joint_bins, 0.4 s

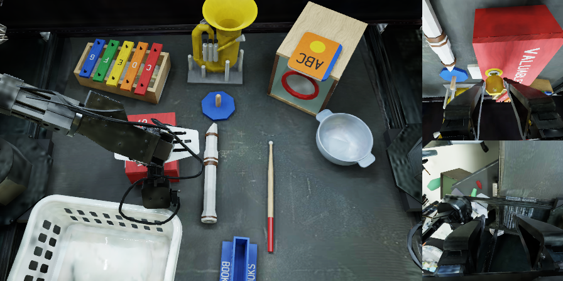R joints 53 -20 15 8 82 53, -260 -322 275, -25 1 -97, 97 2 -25, 41. L joints -9 9 22 30 67 64, 50 113 99, 47 1 -88, -4 100 -1, 27. Camera -296 21 770, 45 -1 -89, -2 -100 -1

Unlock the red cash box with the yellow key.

128 128 128 128 128 128 177 132 141 109 118 148 103 0
